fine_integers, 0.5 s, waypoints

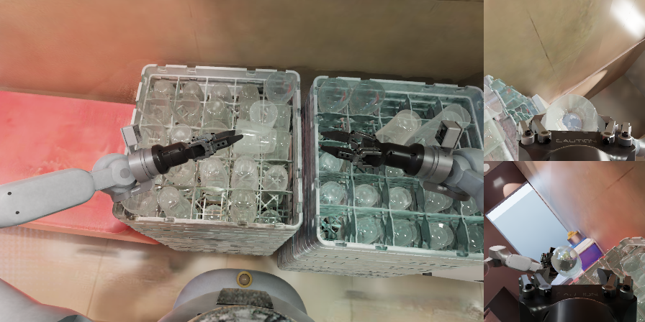R 422 -147 983, 17 98 -4, 76 -16 -63, 74. L 428 37 970, 34 -93 15, -57 -8 82, 75. Camera 124 6 1590, 36 3 -93, 8 -100 0
42180,-14679,98297,-15653,-5857,-8172,7427,42837,3664,97033,14537,-1816,7803,7529

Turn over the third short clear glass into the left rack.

41111,-9282,96564,-13398,-3486,-7941,7504,41752,3494,97081,13938,-792,7716,3444
